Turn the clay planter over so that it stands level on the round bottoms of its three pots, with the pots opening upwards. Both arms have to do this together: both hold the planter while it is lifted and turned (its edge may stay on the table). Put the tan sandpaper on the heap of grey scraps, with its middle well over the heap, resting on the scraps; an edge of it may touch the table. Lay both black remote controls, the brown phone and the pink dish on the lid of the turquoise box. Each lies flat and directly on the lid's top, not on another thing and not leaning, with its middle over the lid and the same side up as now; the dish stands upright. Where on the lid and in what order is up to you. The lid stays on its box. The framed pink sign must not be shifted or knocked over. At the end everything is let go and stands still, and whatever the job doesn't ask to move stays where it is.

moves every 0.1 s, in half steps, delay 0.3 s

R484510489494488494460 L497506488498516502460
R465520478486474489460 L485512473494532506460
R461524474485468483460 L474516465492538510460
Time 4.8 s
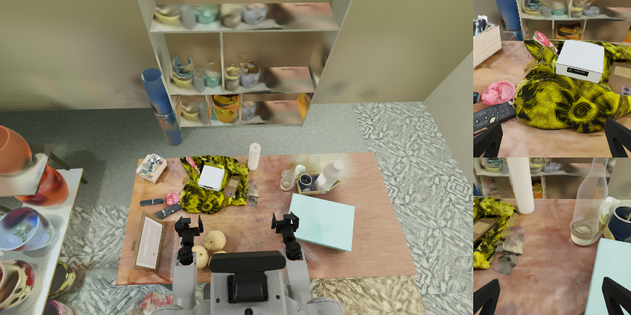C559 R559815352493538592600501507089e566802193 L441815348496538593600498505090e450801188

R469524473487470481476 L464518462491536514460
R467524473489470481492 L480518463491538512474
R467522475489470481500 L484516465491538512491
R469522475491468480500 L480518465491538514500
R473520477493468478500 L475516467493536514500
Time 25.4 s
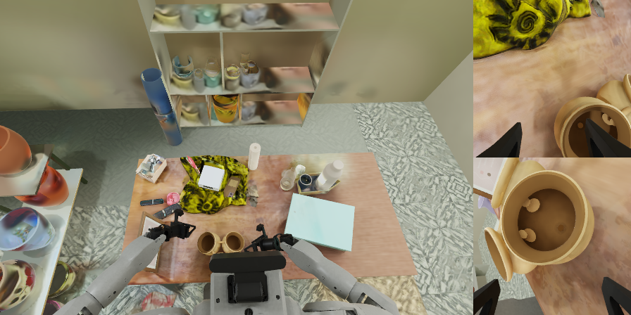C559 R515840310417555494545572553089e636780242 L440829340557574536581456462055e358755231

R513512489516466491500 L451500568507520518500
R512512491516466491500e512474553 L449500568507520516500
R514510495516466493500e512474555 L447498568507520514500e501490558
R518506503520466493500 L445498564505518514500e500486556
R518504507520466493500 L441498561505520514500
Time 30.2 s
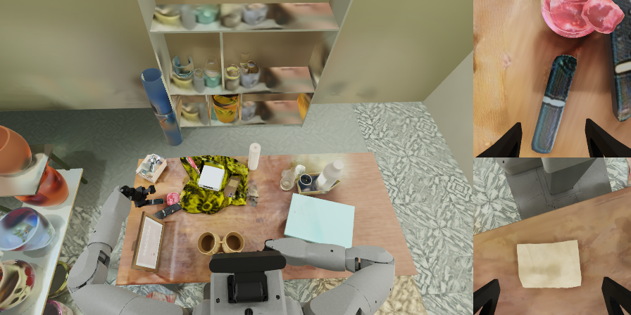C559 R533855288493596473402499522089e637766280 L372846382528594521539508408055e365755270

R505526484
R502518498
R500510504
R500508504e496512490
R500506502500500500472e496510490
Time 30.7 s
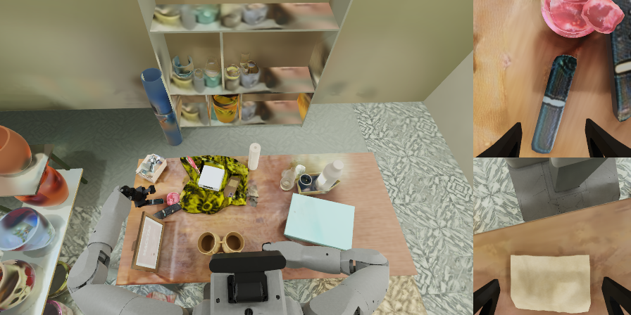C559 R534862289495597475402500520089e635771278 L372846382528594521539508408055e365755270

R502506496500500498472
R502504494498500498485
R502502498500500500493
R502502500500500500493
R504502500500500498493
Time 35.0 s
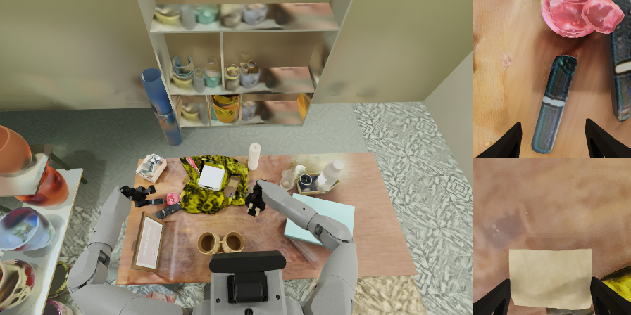C559 R526856374491597476407501536069e600772310 L372846382528594521539508408055e366755270

R487502573502504502490
R487508557
R488512542
R493514524
R495514514
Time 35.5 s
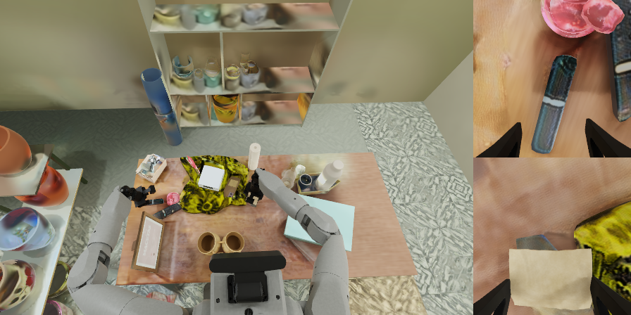C559 R524857389490597476408500539069e589771317 L372846382528594521539508408055e366755270

R498512506
R500508504
R498502502500500500518
R498500500500500500518
R498500500500500500514
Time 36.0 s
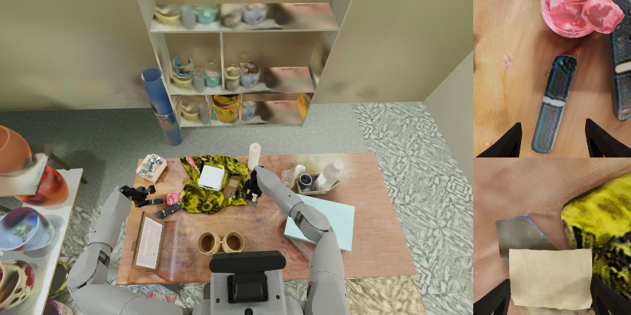C559 R524860393490597476408500539071e583771319 L372846382528594521539508408055e366755270

hold
hold
hold
hold
R500486500
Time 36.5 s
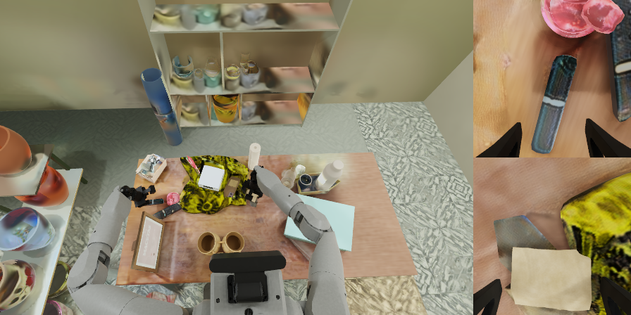C559 R523860393490597476408500539086e583771319 L372846382528594521539508408055e366755270

R500472500
R486458509504500498500
R477446521510502496500
R459462532516502495505
R446482538520502495505
R436496537522502493500
R432498533520500493500
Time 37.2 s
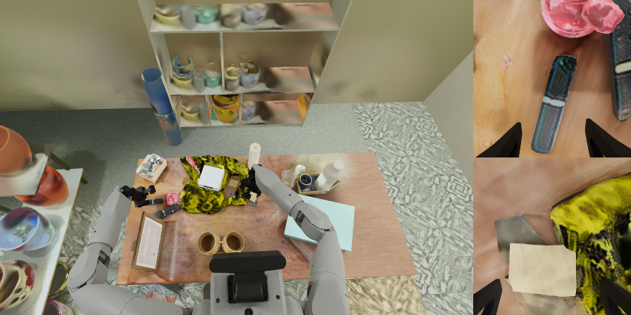C559 R520852395493598481408501540087e582770320 L372846382528594521539508408055e366755270

R439494531518500495500
R451490528516500497500
R461486526514500497500
R481490519508500498500
R485494513506500498500
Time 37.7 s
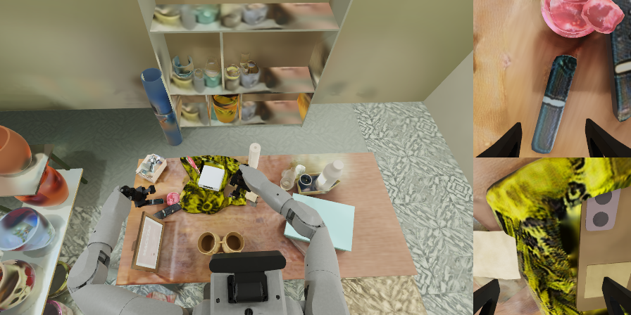C559 R505852403497600498409498540089e574768323 L372846382528594521539508408055e366755270

R487496511508500498500
R485496513508500498500
R481494511
R479492511506500500500
R483494511506500500500
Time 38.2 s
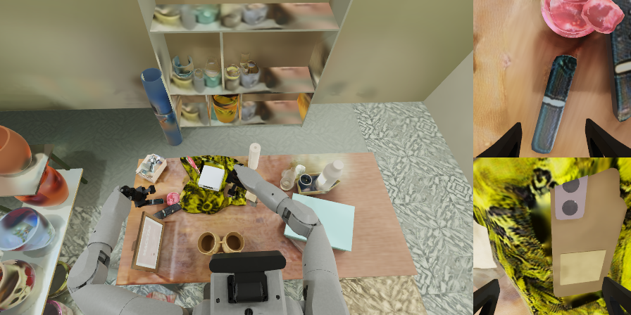C559 R501851406499600505409497540089e570768324 L372846382528594521539508408055e366755270

R488496509506500500500
R490496508
R494496506
R498496504
R500496504
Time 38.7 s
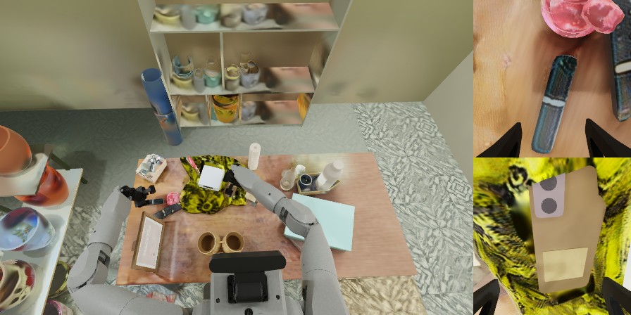C559 R497851408499600509408495540089e567767325 L372846382528594521539508408055e366755270

R502498502
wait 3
R484522503498498496500
R468546503494494494500
R464550496494494496500
R466542490
R486532493
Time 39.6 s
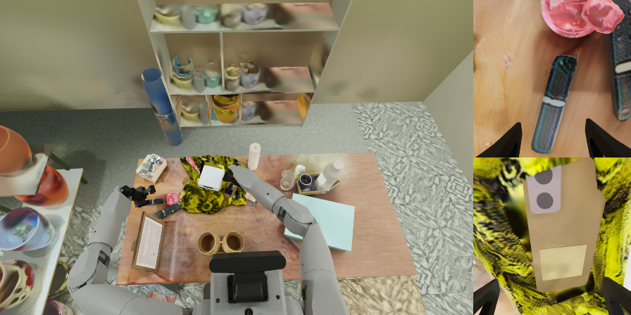C559 R498855411502600508408499540089e563767325 L372846382528594521539508408055e366755270

R504526498
R510522496
R502518492
R496512492498498500467
R492506492498498500467
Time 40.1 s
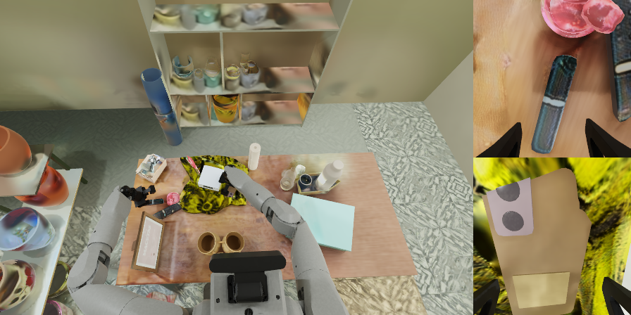C559 R494860411502600508408499539089e552767324 L372846382528594521539508408055e366755270

R496506494498498500481
R498504494498500500488
R498504494498500502488
R498504496498500502488
R500492494
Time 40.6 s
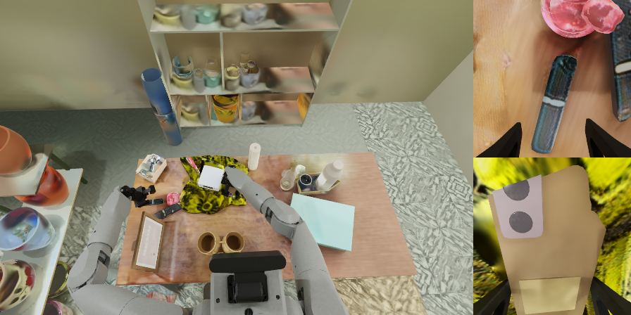C559 R493861410502600508408499538069e552768324 L372846382528594521539508408055e366755270

R500480494
R498454490502498504490
R506432492506500504490
R519426489508500508490
R527428487510500508490
R529434481510498510490
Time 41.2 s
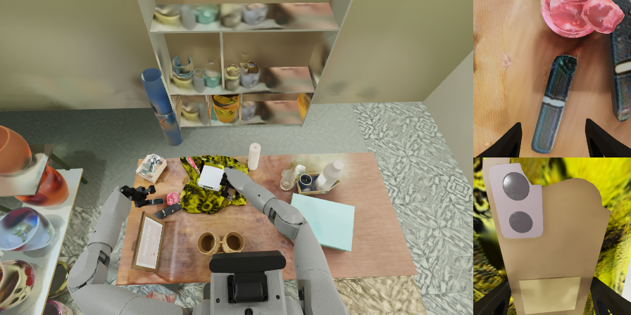C559 R491855406501600507407498536069e560768324 L372846382528594521539508408055e366755270

R527440477510498510490
R527444473510498510490
R525446471509498512490
R525446469509496512490
R527446471509496512490
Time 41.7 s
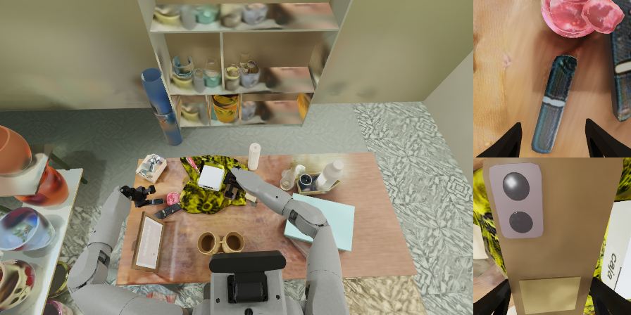C559 R497839401492598516407487534069e581766322 L372846382528594521539508408055e366755270

R527446471511498513490e571500469
R525444471511498513490e568500467
R517464483508498508490
R508490492
hold
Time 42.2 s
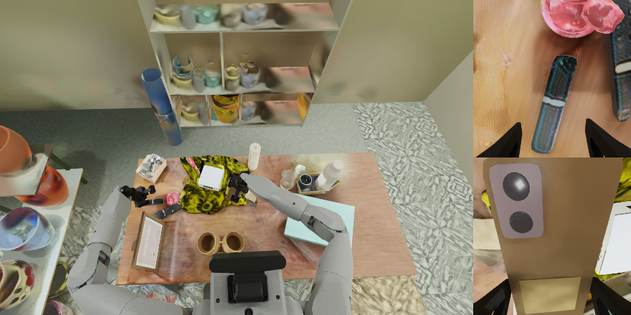C559 R502826393482595523407475529069e597766318 L372846382528594521539508408055e366755270

R496494502
R494492502
R496494502
R496494502
R496494502
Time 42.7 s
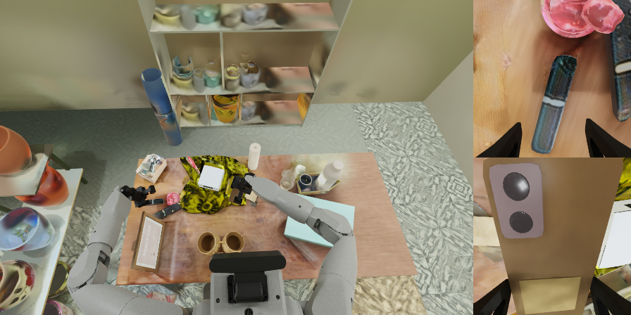C559 R504826392481595524408475528069e602766315 L372846382528594521539508408055e366755270

R498496502
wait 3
R502500500e500500500
R512502499498502500490e506502494
R528506497e515504489
R544512492494502498490e525506481
R563518489492504496490e533508473
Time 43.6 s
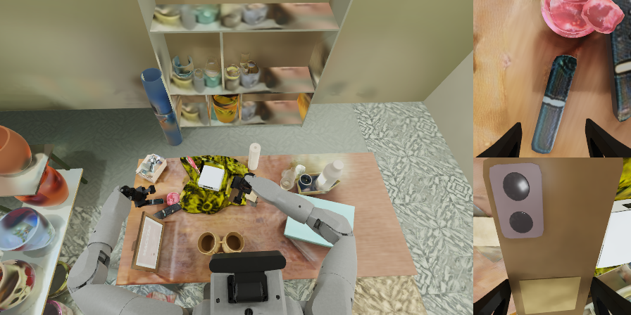C559 R504825392480595524408473529069e603766314 L372846382528594521539508408055e366755270

R577524483490504496490e540510466
R585526478490502496490e548512458
R597528474490504496490e554510452
R607528471490504494490e558508449
R618526467490504494490e561504445
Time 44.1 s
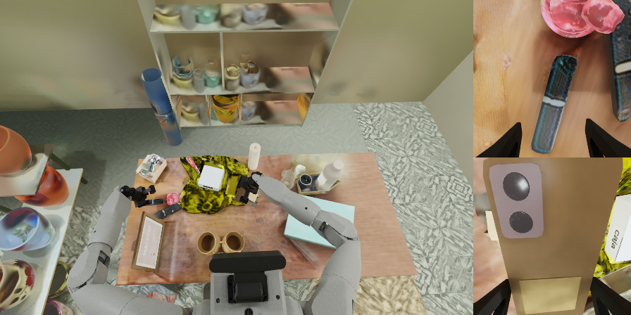C559 R516826391482596520408476532069e610767309 L372846382528594521539508408055e366755270

R624524463488504491490e563502441
R630522462488504491490e563498439
R632520458490504490490e565494435
R634514454490502490490e565488433
R636510448491502488490e565482433
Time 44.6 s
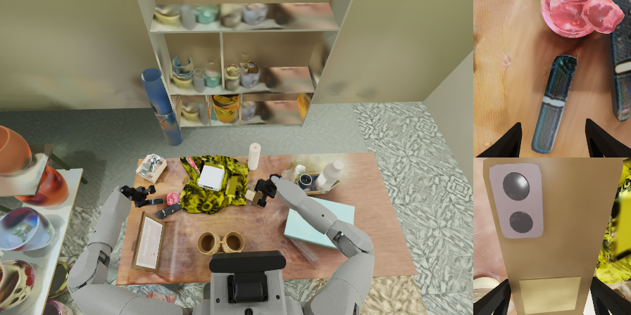C559 R546830384488598514409483537069e625768295 L372846382528594521539508408055e366755270

R636504448491502486490e563476435
R634500448491500486490e559472437
R630496448491498486490e557470438
R626490448491498484490e553464440
R620484447491498484490e551462444
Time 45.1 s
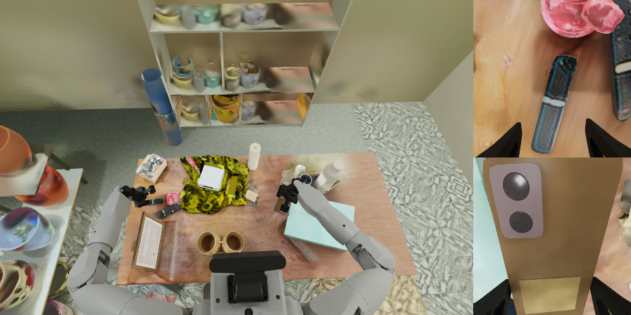C559 R578829374497600508408494539069e639763281 L372846382528594521539508408055e366755270

R612480451493498484490e546460446
R606478455495496484490e542458452
R596478456493496484490e538458456
R586476458493496484490e534458461
R576476463495494486490e529460467
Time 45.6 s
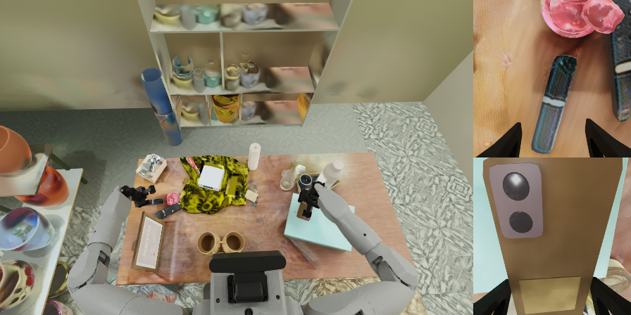C559 R602823366508600504407506537069e649755270 L372846382528594521539508408055e366755270

R565476471495494488490e525462471
R557480473495496488490e521468477
R545484478496498490490e515474481
R533488481496496494490e511480486
R523496487496498496490e506488492
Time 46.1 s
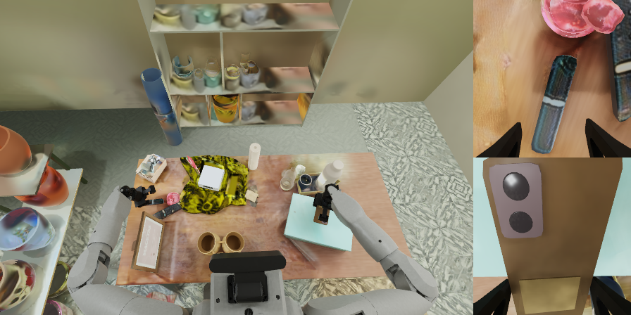C559 R619816359519598501407517534069e655747262 L372846382528594521539508408055e366755270

R512500491e504494496
R506502494
R506502494
R506502494
R506502496
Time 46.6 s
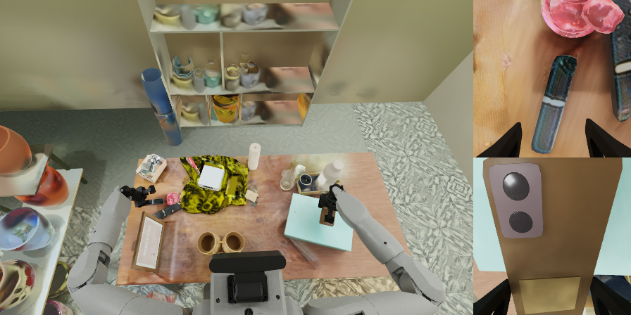C559 R622814357521598501407519532069e657744260 L372846382528594521539508408055e366755270

R506502496
hold
hold
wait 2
R522514493502506506490 L486512499498512498500
R545528486503514512490 L470526501496526496500
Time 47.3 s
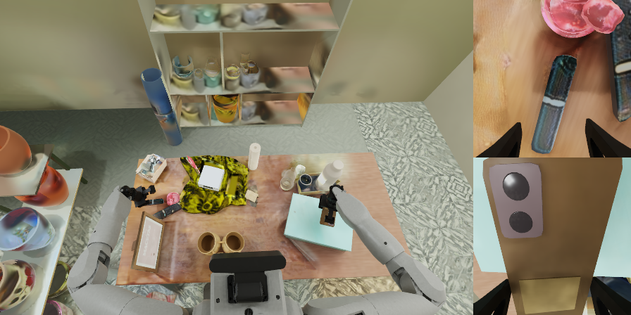C559 R622815357520598501407518532069e658742258 L372846382529594520537509407055e367756273

R563540477504518510490 L462542504494528498500
R571544475504518506490 L470546509494526496500
R549550480504514506490 L488548509496516496500
R539556484502510504490 L500548510498508498500
R518550491500506504490 L504538506
R506544496 L502532502
